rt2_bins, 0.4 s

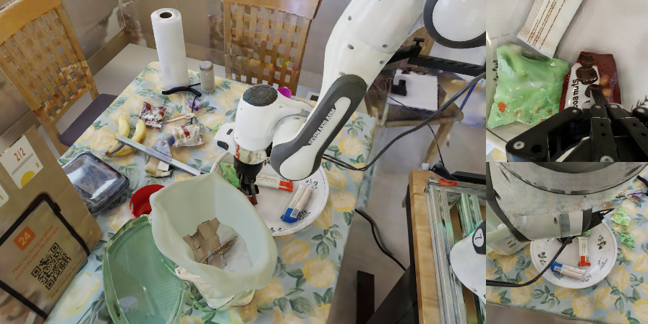R 566 -133 63, 10 -1 -99, -50 86 -6, 0. Camera 441 465 902, 13 -63 -76, -98 -21 0

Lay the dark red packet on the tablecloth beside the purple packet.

0 130 126 119 128 127 128 254
